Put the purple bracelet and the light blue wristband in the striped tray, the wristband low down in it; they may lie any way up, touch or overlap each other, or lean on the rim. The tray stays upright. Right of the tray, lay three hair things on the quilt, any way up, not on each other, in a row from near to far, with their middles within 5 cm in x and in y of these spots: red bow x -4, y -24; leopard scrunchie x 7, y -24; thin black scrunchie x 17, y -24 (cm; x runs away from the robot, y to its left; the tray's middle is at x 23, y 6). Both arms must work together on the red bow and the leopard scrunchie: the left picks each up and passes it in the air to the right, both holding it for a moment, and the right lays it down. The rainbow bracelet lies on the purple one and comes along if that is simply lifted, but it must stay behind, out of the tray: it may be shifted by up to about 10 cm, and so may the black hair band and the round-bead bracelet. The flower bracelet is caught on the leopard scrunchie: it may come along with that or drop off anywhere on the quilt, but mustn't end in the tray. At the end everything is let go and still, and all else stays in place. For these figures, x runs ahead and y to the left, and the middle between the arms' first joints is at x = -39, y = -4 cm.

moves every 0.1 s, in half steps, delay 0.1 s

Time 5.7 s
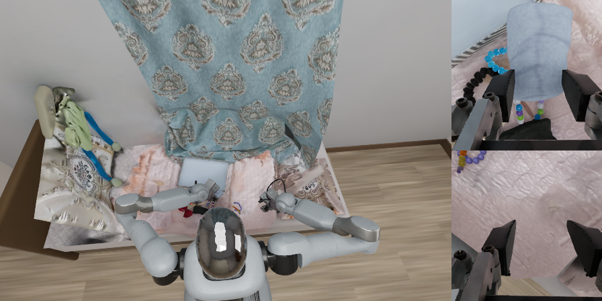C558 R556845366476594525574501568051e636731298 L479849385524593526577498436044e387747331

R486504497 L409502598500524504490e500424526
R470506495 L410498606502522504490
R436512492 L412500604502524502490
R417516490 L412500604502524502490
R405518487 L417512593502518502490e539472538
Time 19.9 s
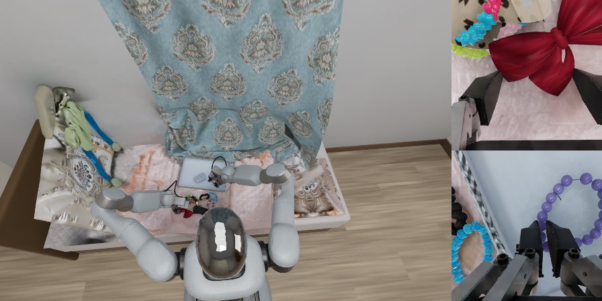C558 R478864409467593518550501587010e567738365 L425868372511598514488516402068e377722326

R502508502502500500515 L500502504500500500494
R500502502500500500512 L500502504502500500494
L500502504502500500504
L500502504
L500502504
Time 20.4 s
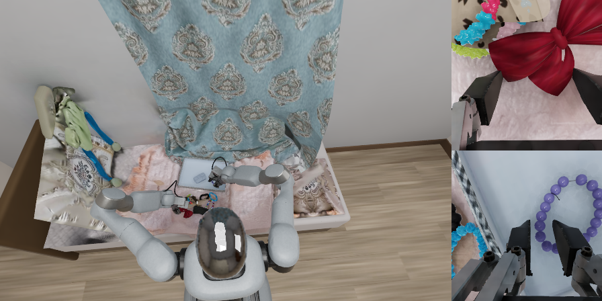C558 R478866410467593518550501587023e566739364 L425868372511598515489516402068e376721326

L500502504
L500480504
L500458504
R500482500500500500505e497476506 L502422502
R500462500500500500505e503460508 L504398498
R498426502502498500516 L506430501
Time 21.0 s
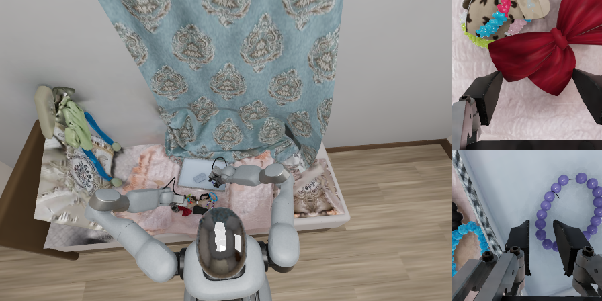C558 R478864410468593518550501586026e566737365 L424857373510598515489516402068e374716323

R500406500500500500513 L508478499e491494485
R498420500500500500509 L501502492e495508493
R494444499
R499476494e498470504
R500490500e494478503
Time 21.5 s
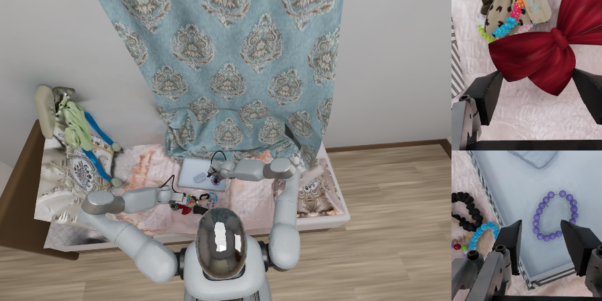C558 R478848410468593518550500587039e570726366 L425851373511598515489517402068e372712319

hold
hold
hold
hold
R503496490506494501500 L520498500496496496500
R508494483514486501500 L538496500491490493500
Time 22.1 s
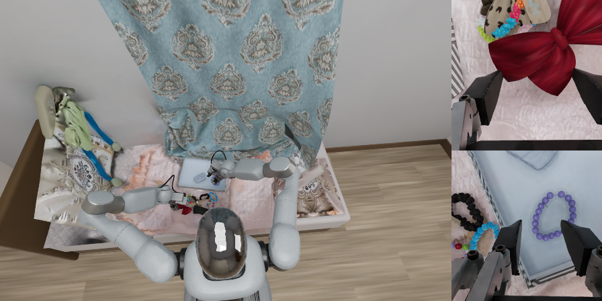C558 R478847410468593519549499587039e570723366 L426851373511598515489516402068e372712319

R517490463524474502500 L548494502491488491500
R523486450532466501500e537462491 L544494506493488491500
R524486438532462501500e537464489 L542494502491488493500
R522486434534460501500 L544494504491488493500
R528486438534462501500 L546494504493490491500
